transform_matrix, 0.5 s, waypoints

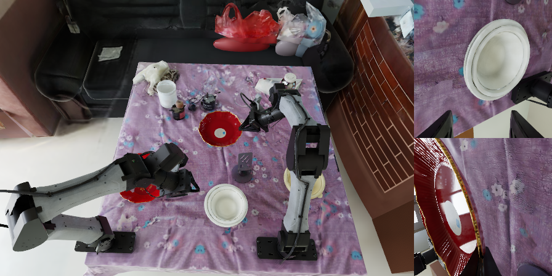R 427 -164 124, -1 75 -66, 2 -66 -75, 2. L 141 20 167, 4 -58 -82, 4 -82 58, 46. Camera -155 -43 948, 54 2 -84, 4 -100 0
right matrix: 1.000 0.022 -0.010 0.427 0.022 -0.661 0.750 -0.164 0.010 -0.750 -0.662 0.124; gripper: 0.002
left matrix: 0.998 0.041 0.042 0.141 0.058 -0.816 -0.575 0.020 0.011 0.576 -0.817 0.167; gripper: 0.046

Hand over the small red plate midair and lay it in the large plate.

right matrix: 1.000 -0.011 -0.010 0.348 0.001 -0.636 0.772 -0.020 -0.014 -0.772 -0.636 0.137; gripper: 0.000
left matrix: 0.927 0.258 0.272 0.203 0.375 -0.644 -0.667 0.142 0.003 0.720 -0.694 0.174
